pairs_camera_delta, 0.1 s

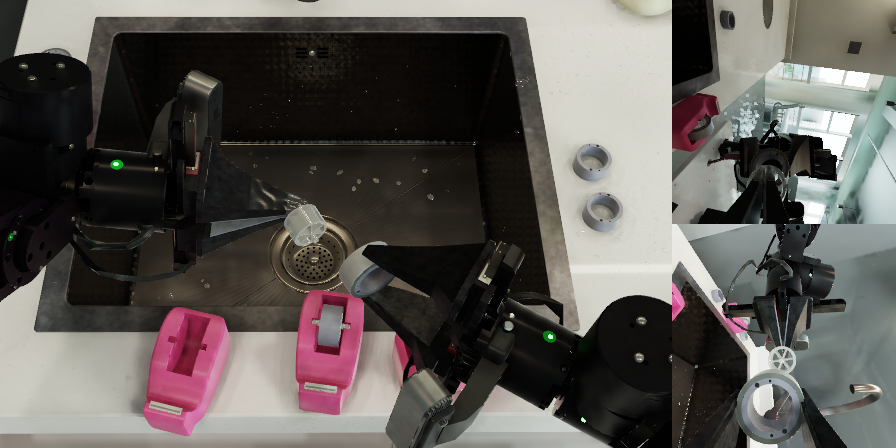R 33 36 584, -86 -45 23, 13 -64 -76, 42. L -37 -12 603, 99 9 10, 14 -59 -80, 3. Camera 686, 1 -51 -86

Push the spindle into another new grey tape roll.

R: position x=-31 y=-8 z=-6 rotation rx=+4.7 ry=-0.4 rz=-2.8 grip=-11 | L: position x=+0 y=+0 z=+0 rotation rx=+0.0 ry=-0.1 rz=-0.1 grip=-3
